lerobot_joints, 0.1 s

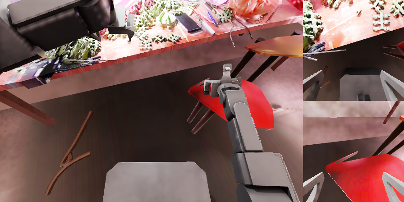R joints -6 9 -1 -87 1 0 35, 608 -289 -80, 84 -12 -53, -4 -98 17, 100. L joints 72 -30 -76 98 59 66 -88, 629 148 140, 33 1 -94, 2 -100 0, 99. Torso joints 120. Base. Camera 217 27 428, 49 0 -87, -1 -100 0
{"right_j1.pos": -5.8, "right_j2.pos": 9.3, "right_j3.pos": -1.1, "right_j4.pos": -86.7, "right_j5.pos": 0.7, "right_j6.pos": -0.2, "right_j7.pos": 35.3, "right_grip.pos": 100, "left_j1.pos": 71.8, "left_j2.pos": -29.9, "left_j3.pos": -75.8, "left_j4.pos": 98.4, "left_j5.pos": 59.3, "left_j6.pos": 66.0, "left_j7.pos": -87.9, "left_grip.pos": 99, "t1.pos": 120.0, "forward.pos": 0.0, "left.pos": 0.0, "turn_left.pos": 0.0}

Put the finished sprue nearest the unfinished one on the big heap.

{"right_j1.pos": -5.8, "right_j2.pos": 9.3, "right_j3.pos": -1.1, "right_j4.pos": -86.7, "right_j5.pos": 0.7, "right_j6.pos": -0.2, "right_j7.pos": 35.3, "right_grip.pos": 99, "left_j1.pos": 71.8, "left_j2.pos": -29.9, "left_j3.pos": -75.8, "left_j4.pos": 98.3, "left_j5.pos": 59.3, "left_j6.pos": 66.0, "left_j7.pos": -87.9, "left_grip.pos": 99, "t1.pos": 120.0, "forward.pos": 9.7, "left.pos": 1.0, "turn_left.pos": -0.2}
